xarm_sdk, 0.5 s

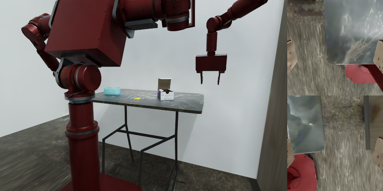R 288 -517 160, 26 -4 -96, -9 -100 1, 74. L 338 412 125, 2 -2 -100, 1 -100 2, 74. Camera -591 -509 232, 90 39 -18, 40 -92 0
right.set_servo_cartesian([287.8, -516.8, 159.8, 179.3, -15.4, -5.2])
right.set_gripper_position(850)
left.set_servo_cartesian([338.1, 412.1, 124.8, 179.0, -1.3, 0.6])
left.set_gripper_position(850)

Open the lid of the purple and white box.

right.set_servo_cartesian([290.0, -504.1, 157.3, 179.8, -14.7, -3.7])
left.set_servo_cartesian([342.8, 407.3, 124.7, 179.2, -1.7, 1.0])
